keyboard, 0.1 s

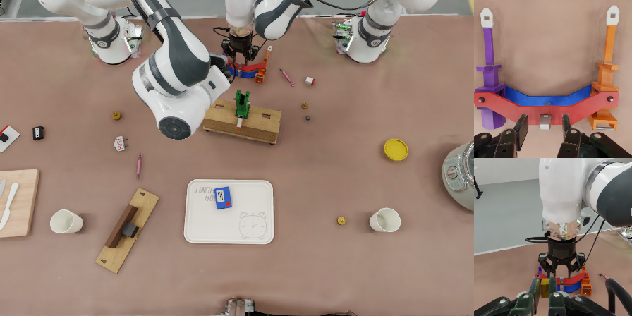R -77 743 561, 19 50 85, 97 1 -22, 11. L -4 966 738, 0 100 0, 97 0 -24, 40. Camera 1050, -2 94 33, 100 2 0

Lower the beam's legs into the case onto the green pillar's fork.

R> x11
